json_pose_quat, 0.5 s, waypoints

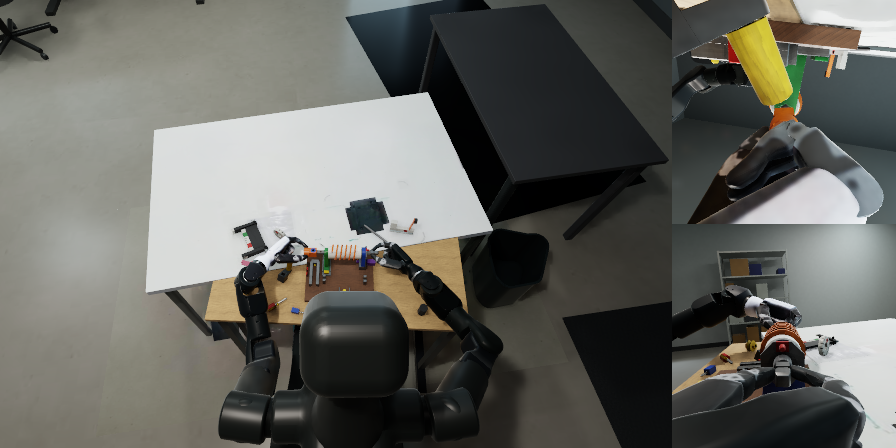R 521 -102 95, 4 99 11, 100 -3 -7, 11, tips -22 109 162, -23 142 179, -27 98 112, -47 103 114, -64 103 107. L 524 120 101, -2 -100 1, 100 -2 -10, 28, tips 47 108 158, 49 161 162, 42 111 103, 62 113 95, 77 117 89. Camera -90 27 1272, 52 -1 -85, -1 -100 0
{"right": {"position": [0.521, -0.102, 0.095], "rotation": [0.535, -0.497, -0.444, -0.519], "gripper": 0.011, "thumb": [-0.022, 0.109, 0.162], "index": [-0.023, 0.142, 0.179], "middle": [-0.027, 0.098, 0.112], "ring": [-0.047, 0.103, 0.114], "little": [-0.064, 0.103, 0.107]}, "left": {"position": [0.524, 0.120, 0.101], "rotation": [0.473, 0.477, 0.518, -0.529], "gripper": 0.028, "thumb": [0.047, 0.108, 0.158], "index": [0.049, 0.161, 0.162], "middle": [0.042, 0.111, 0.103], "ring": [0.062, 0.113, 0.095], "little": [0.077, 0.117, 0.089]}}

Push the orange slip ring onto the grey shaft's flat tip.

{"right": {"position": [0.520, -0.102, 0.093], "rotation": [0.534, -0.501, -0.441, -0.519], "gripper": 0.000, "index": [-0.023, 0.142, 0.178]}, "left": {"position": [0.524, 0.109, 0.101], "rotation": [0.474, 0.476, 0.518, -0.530], "gripper": 0.000}}
